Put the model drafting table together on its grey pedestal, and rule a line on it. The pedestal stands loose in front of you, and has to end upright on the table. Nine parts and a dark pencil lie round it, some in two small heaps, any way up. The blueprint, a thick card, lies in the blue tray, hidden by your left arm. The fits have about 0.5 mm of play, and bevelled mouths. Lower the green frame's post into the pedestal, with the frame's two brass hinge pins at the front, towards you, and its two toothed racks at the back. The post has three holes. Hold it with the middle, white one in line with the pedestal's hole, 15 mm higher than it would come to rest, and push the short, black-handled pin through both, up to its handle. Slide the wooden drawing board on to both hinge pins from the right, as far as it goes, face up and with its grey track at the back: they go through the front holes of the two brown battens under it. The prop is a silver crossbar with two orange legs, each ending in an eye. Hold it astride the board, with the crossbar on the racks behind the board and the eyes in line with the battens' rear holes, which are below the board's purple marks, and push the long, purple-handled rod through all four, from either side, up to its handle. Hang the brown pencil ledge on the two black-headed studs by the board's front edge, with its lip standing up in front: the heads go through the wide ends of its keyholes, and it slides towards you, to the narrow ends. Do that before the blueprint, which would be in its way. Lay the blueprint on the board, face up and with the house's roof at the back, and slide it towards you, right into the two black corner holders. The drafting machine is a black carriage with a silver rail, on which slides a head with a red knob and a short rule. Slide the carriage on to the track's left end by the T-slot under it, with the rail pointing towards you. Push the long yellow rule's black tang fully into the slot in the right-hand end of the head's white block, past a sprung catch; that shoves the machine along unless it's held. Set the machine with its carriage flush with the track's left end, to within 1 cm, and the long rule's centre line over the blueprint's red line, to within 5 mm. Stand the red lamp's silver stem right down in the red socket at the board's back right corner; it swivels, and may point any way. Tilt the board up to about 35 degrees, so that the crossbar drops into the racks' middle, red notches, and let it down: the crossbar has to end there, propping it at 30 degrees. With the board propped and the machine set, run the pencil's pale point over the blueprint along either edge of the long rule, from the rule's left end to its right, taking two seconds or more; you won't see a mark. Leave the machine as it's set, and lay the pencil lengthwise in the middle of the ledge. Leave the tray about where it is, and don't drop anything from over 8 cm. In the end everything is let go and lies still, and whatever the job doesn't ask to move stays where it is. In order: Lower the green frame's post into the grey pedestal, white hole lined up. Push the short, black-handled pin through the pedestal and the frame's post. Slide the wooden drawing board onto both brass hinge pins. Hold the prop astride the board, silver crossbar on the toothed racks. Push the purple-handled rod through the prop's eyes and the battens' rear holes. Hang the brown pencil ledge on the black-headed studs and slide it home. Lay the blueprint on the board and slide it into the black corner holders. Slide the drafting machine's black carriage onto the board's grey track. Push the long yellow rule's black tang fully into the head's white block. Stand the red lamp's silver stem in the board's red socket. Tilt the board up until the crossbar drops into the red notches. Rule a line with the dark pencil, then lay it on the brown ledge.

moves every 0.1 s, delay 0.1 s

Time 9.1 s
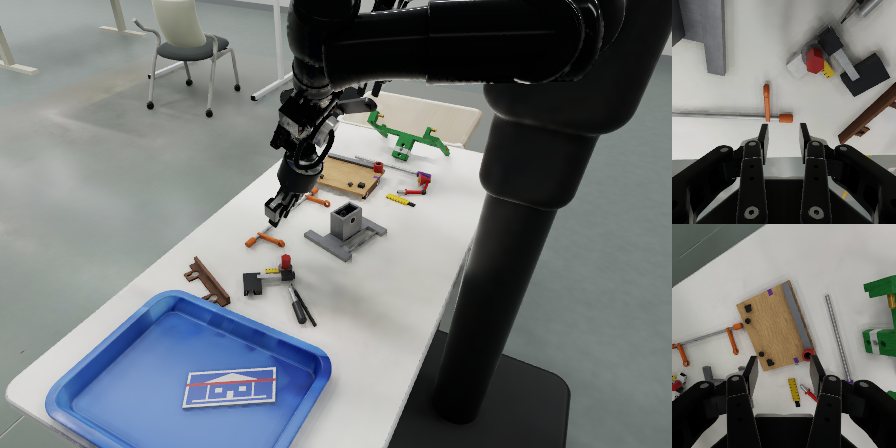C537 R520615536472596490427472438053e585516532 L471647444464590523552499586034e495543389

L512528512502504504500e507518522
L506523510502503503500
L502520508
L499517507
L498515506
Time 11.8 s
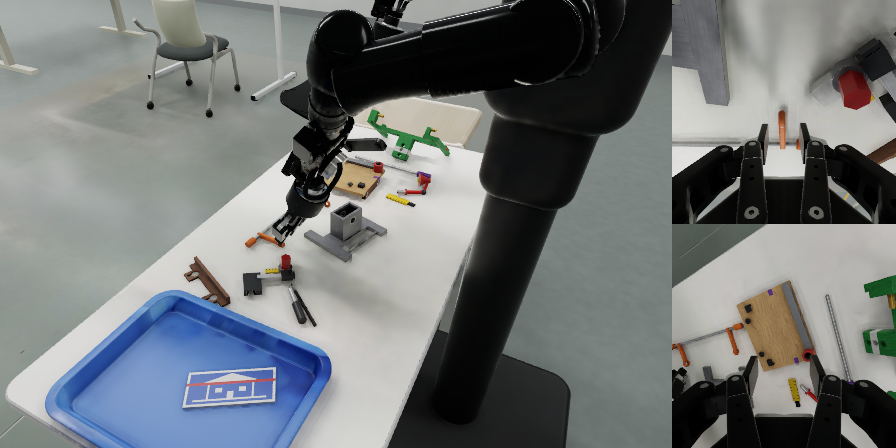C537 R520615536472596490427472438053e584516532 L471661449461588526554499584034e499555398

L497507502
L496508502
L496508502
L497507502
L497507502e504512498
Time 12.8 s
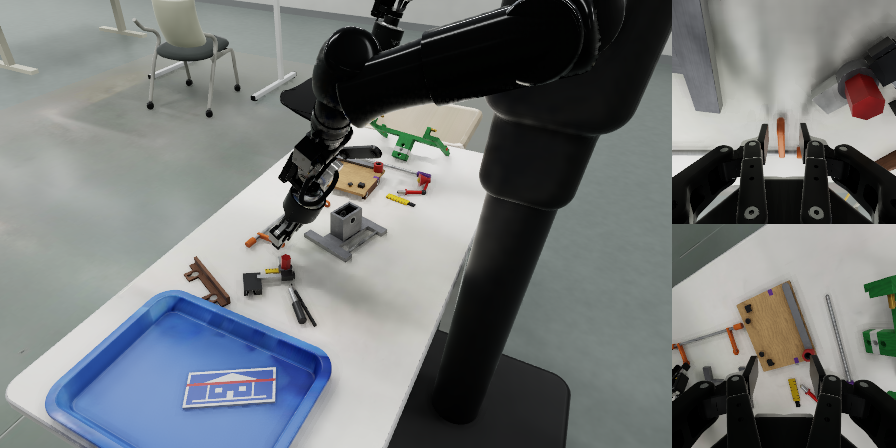C537 R520615536472596490427472438053e584516532 L469666450461588526555499584034e502560398

L498504502
L498503502
L498503502
L498503502e503508497
L499502502e502507497
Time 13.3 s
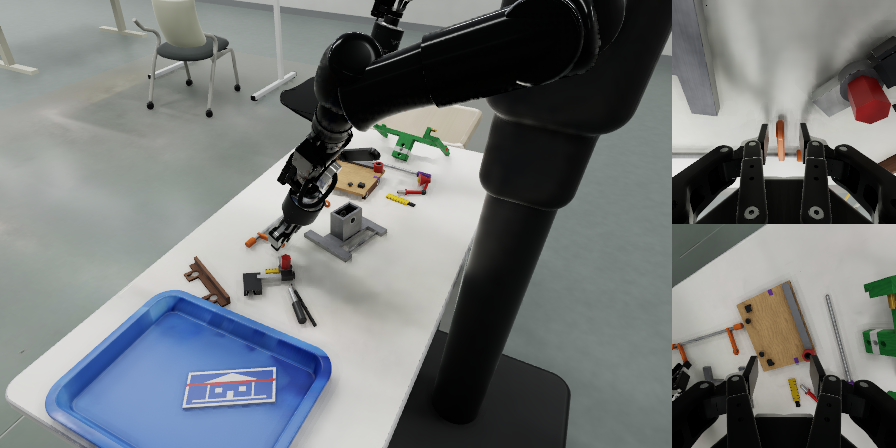C537 R520615536472596490427472438053e584516532 L469667451461588526555499584034e502561399

L499501501
hold
hold
hold
hold
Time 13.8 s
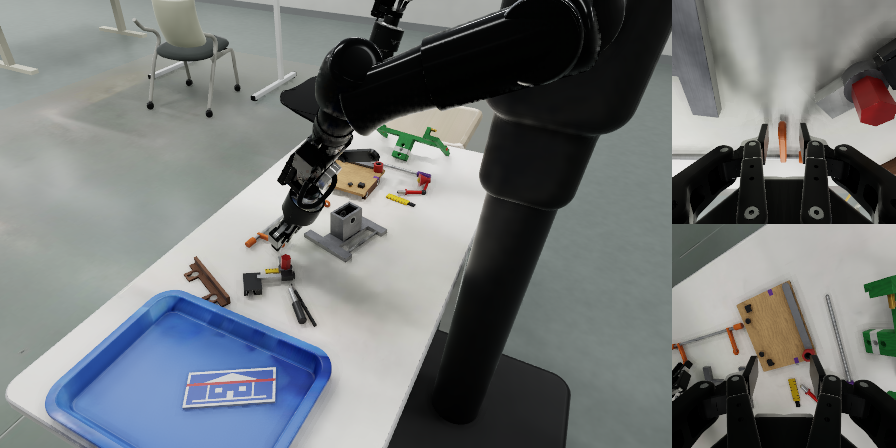C537 R520615536472596490427472438053e584516532 L469667451461588526555499584034e503563398

hold
hold
hold
hold
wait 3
L501500501500500500467
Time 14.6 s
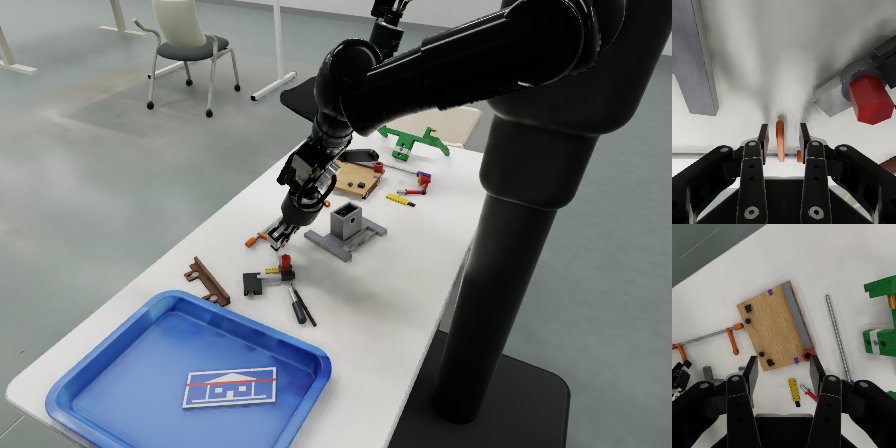C537 R520615536472596490427472438053e584516532 L469667451461588526554499584027e503563398

L501500501500500501467
L501500502500500501481
L500500502500500501493
L500500501500500500493
L500500501500500500493
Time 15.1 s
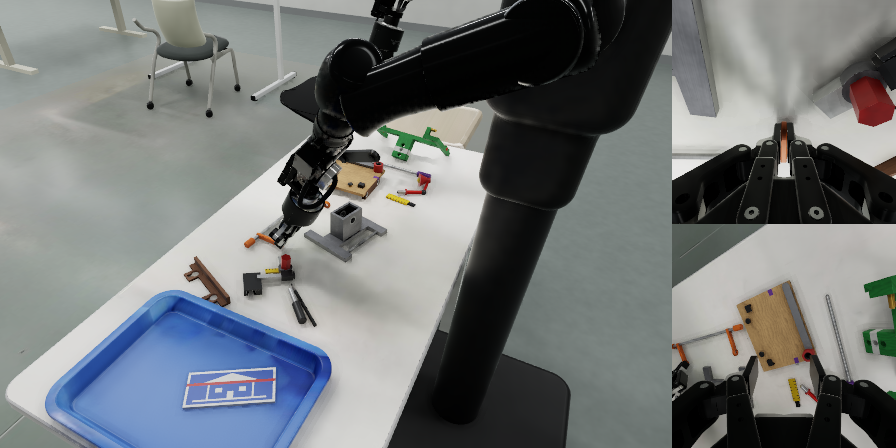C537 R520615536472596490427472438053e586516533 L469667451461588526554500584009e503563398

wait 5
R511501502501500504500 L503498496500496500493
R523501505502501508500 L508496494500492500493
R536504509502501513500 L511496492500489500493
R546507511503502517500 L512496491500488500492
R547508510502501517500 L512496493500488500492
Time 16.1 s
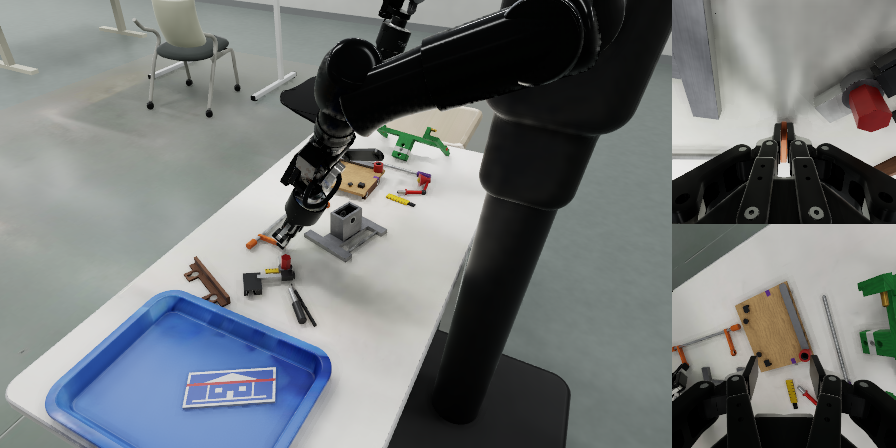C537 R527616539464593493428467438053e593514536 L471667449459588523548500588009e503563397

R550511509502501519500 L512498493500488500492
R553515508502501519500 L512499493500488500492
R556518508502501520500 L513500493500488500492
R558521508502502520495 L511501494500491500514
R558524508502501520495 L509502495500493500514
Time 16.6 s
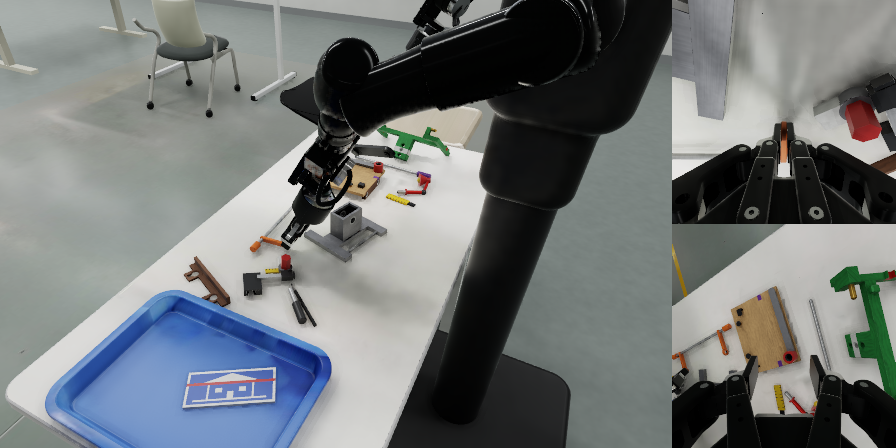C537 R541620542447585496435456438050e609516541 L473666448456588518539500592015e502562397

R559526508502501520500 L507502497500496500510
R559528508502501519500 L509496497e497491503
R559531508502501519500 L511490496e494485502
R558532508503501518500 L512484495
R558534509503501518500 L511479495
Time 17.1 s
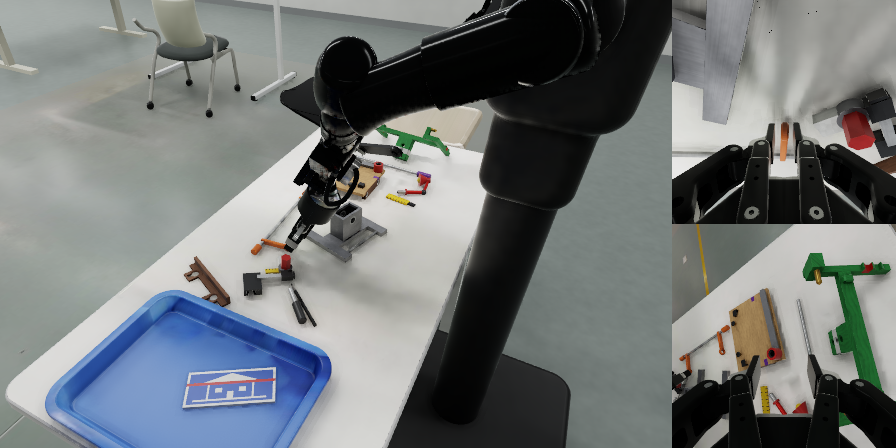C537 R554628545433574498442446439049e619523543 L476665447456588517536500593021e502561397

R558536509503501517500 L512477493
R556537508503501517500e537559493 L513476493
R554540507503501517500e559569483 L509471500504500498500e489468498
R553543507503501516500e584581464 L505467506509500497500e488465495
R549540508503501514500e591580451 L502469509510500496500
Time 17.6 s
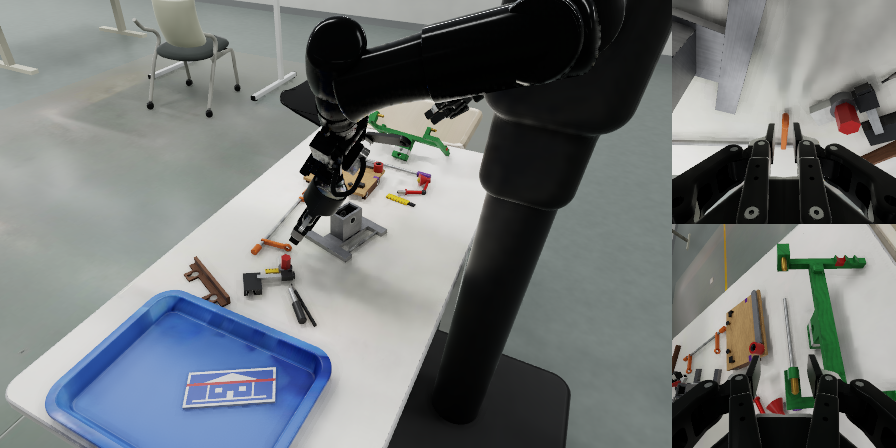C537 R566638546420560499454437438049e627539541 L479657447457588520536497593021e499553395

R538539511503502510500e575574452 L499463516515500496500
R528540514503503507500e559569453 L497457520519500495500
R524538517504504504500e546561456 L496458521519501495500
R524534518503505502500e537550462 L496455524521501495500e491473475
R525528517503506499500 L496456524521501496500e493476475
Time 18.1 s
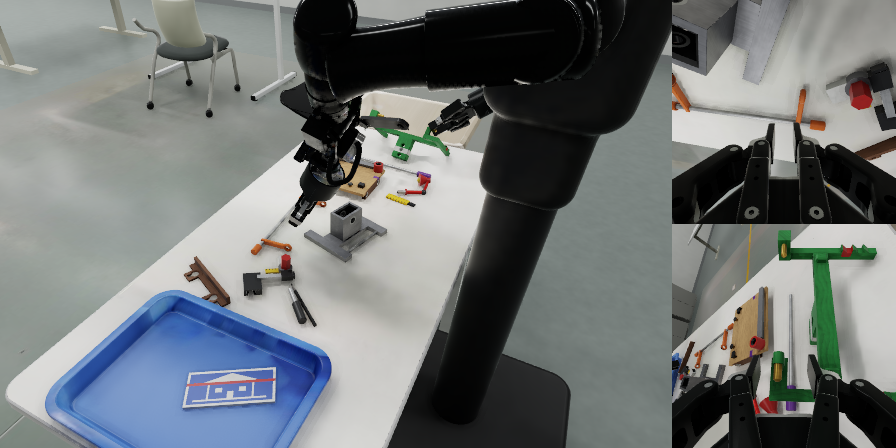C537 R567644546414552498461434436049e638552535 L478648451461586532536482591021e496546391

R524521514502506498500 L496458523520501497500
R521517510501505497500 L497462521518501497500
R521516508501504496500 L497467518516501498500
R520516506500503495500 L497471516514501498500
R520516505500503494500 L498476513512501499500
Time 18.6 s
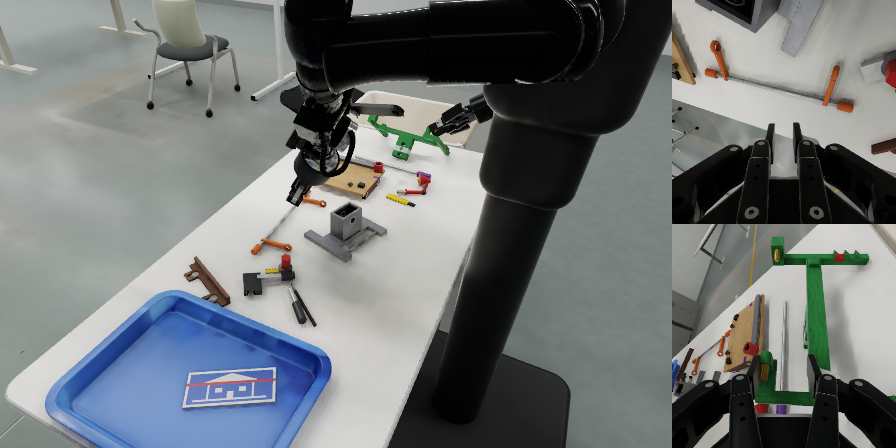C537 R567645548412548501462433436047e643559529 L477638457464580547536465586021e494541386

R520516504500502494500 L498480511510501499500
R520516503500502494500 L499483509508501500500
R519516502500502494500e508504493 L499485508507501500500
R519516502500502494500e508504493 L499487507506501500500
R500500500500500500500 L500500500500500500500
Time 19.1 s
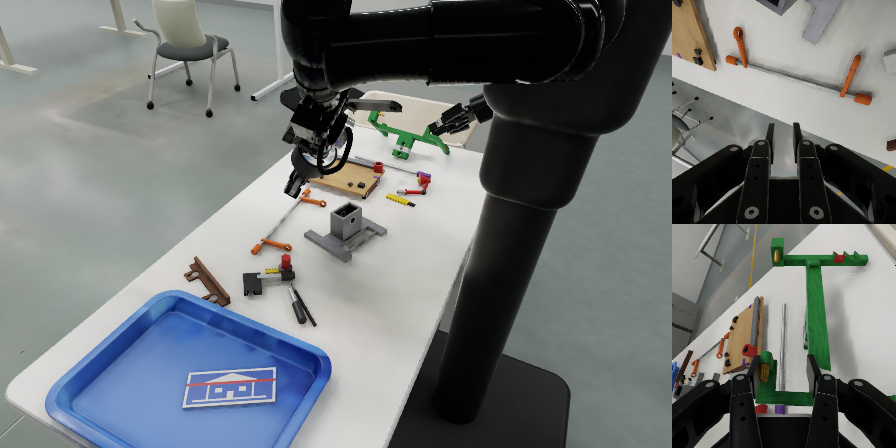C537 R567645549412548502462433436047e644560528 L477633460465577554537458583021e494540383

L500500500500500500500
R500496498
R500495498
R500495497
R501495497
